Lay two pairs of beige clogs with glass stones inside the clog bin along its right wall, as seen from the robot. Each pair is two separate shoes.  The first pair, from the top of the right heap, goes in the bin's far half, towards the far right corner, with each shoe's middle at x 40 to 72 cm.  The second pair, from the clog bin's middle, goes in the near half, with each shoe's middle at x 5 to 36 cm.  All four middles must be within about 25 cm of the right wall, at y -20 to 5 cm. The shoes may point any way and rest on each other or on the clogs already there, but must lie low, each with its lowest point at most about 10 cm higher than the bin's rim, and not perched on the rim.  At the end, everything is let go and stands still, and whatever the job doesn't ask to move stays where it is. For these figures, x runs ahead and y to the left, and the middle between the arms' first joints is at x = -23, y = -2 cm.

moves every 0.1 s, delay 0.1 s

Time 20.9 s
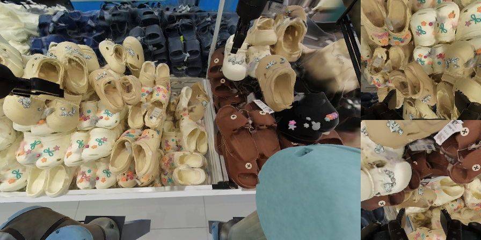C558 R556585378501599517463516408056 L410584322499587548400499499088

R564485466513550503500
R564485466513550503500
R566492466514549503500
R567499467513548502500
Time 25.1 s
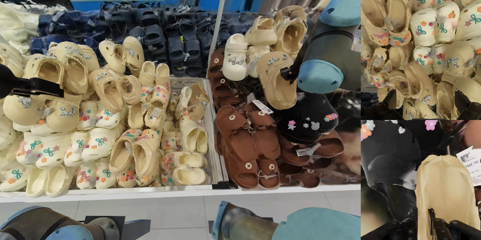C558 R615605360534590529406531512018 L410584322499587548400499499088

R494458491
R494461492
R496471494
R498478495
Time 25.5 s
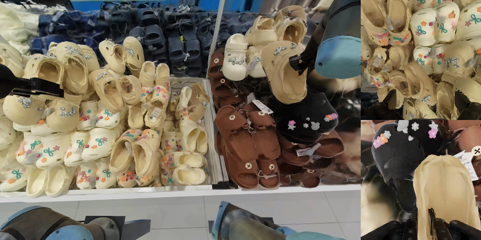C558 R613592357534590529406531512018 L410584322499587548400499499088

R499489498
R499494499
hold
hold
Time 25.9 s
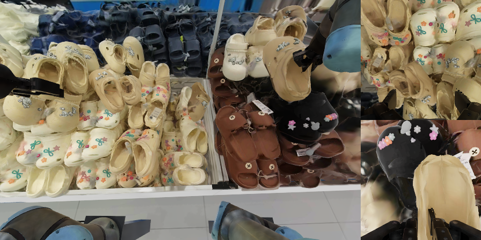C558 R613589356534589529406531512018 L410584322499587548400499499088

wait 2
R492497502
R483495504500499501490
R464491508499498503490
R452489511498498505490
R438487515498498506490
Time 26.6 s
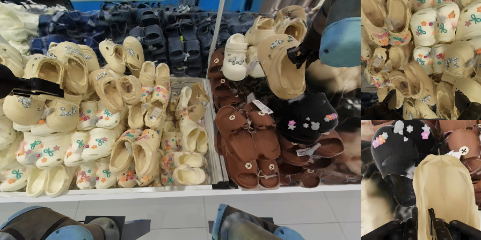C558 R604586358531590529405529511018 L410584322499587548400499499088

R434487517498498506490
R431491520498498505490
R431495522498499505490
R432503525498500504490
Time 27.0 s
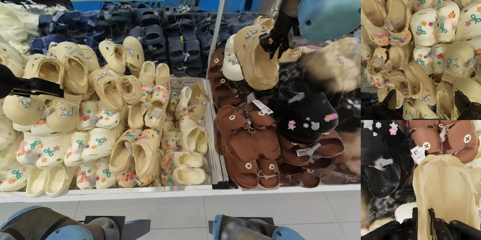C558 R580581364524593528403523508018 L410584322499587548400499499088

R433507527498501504490
R435515530498502503490
R437519531498502502490
R439523532498502502490
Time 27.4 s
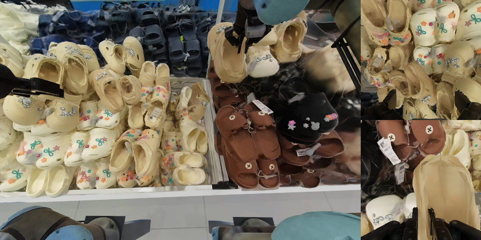C558 R552585376520595525402518509017 L410584322499587548400499499088

R439523533499502502490
R440526533499503502490
R440527533499503501490
R448537532499503501490
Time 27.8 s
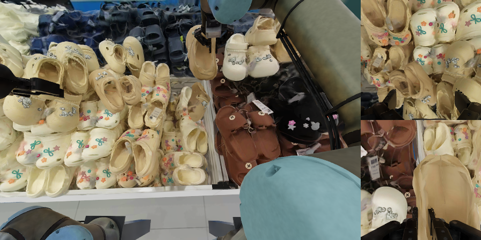C558 R530594388519595524402516512017 L410584322499587548400499499088

R454545532500503501490
R470559528501503501490
R480564525502502501490
R494571520502502501490
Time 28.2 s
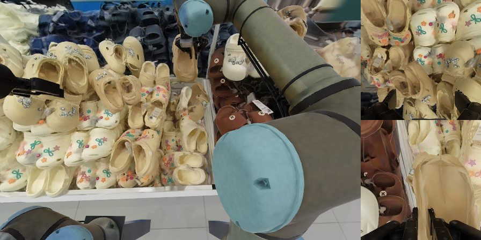C558 R517613399518595524402515516017 L410584322499587548400499499088

R498573517
R501574513502502500490
R501574510
R500575506503501500490
